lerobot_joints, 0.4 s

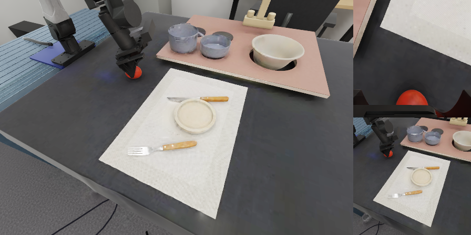R joints -6 105 66 -35 -9 -28, 347 -31 30, 30 13 -95, 38 -92 0, 48. Camera 702 -397 373, -25 54 -81, 91 41 -2
{"j1.pos": -6.3, "j2.pos": 104.7, "j3.pos": 66.4, "j4.pos": -35.2, "j5.pos": -9.1, "j6.pos": -27.5, "grip.pos": 65}

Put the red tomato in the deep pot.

{"j1.pos": -5.5, "j2.pos": 101.2, "j3.pos": 70.9, "j4.pos": -42.0, "j5.pos": -8.4, "j6.pos": -26.7, "grip.pos": 6}
